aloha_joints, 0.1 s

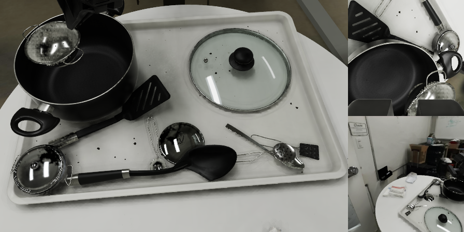R joints -13 148 128 -48 6 -67, 543 -181 198, 34 -18 -92, 73 -57 38, 4. Camera 901 0 539, -45 0 -89, 0 100 -1
[-0.222, 2.588, 2.242, -0.838, 0.100, -1.161, 0.05]

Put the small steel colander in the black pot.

[-0.278, 2.670, 2.375, -1.023, 0.112, -1.105, 0.00]
